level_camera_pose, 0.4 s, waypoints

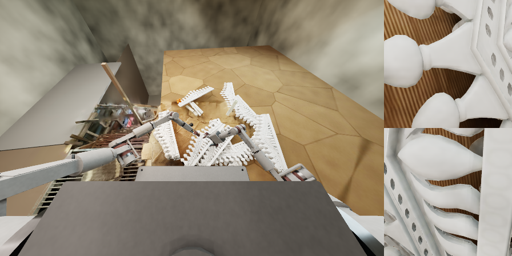R 123 804 439, -39 88 27, 68 47 -56, 78. L 36 801 511, 61 79 1, 57 -44 -69, 78. Base. Camera 955, 0 81 59, 100 0 0
R531701360461588527568547444078 L509700378561579501557456431078 B500500500

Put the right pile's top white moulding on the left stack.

B499520509
